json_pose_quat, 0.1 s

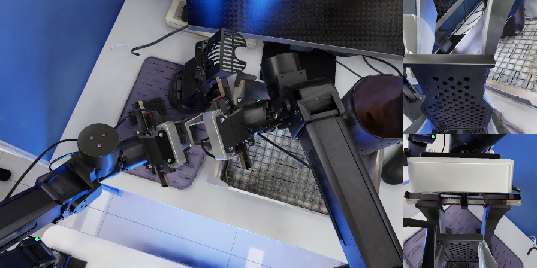R 330 61 215, -36 84 -40, 72 53 45, 34. L 337 92 161, 67 -66 -34, -74 -53 -41, 51. Camera 165 -1 771, 28 9 -96, 29 -96 -1
{"right": {"position": [0.330, 0.061, 0.215], "rotation": [0.365, -0.269, -0.793, -0.406], "gripper": 0.034}, "left": {"position": [0.337, 0.092, 0.161], "rotation": [0.094, 0.666, -0.473, 0.569], "gripper": 0.051}}

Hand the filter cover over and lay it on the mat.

{"right": {"rotation": [0.366, -0.271, -0.793, -0.405], "gripper": 0.019}, "left": {"position": [0.337, 0.090, 0.163], "rotation": [0.097, 0.665, -0.471, 0.571], "gripper": 0.036}}
